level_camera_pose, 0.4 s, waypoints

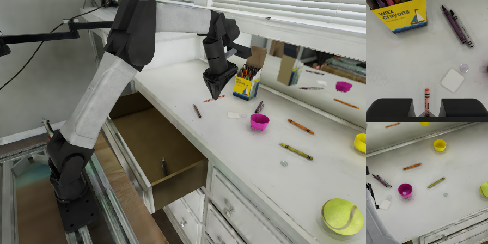R 111 337 655, 33 93 17, 48 0 -88, 5. Camera 400, 0 56 83, 100 0 0
R528584414533593517548500412005

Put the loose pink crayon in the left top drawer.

R503584416532590528585486449000
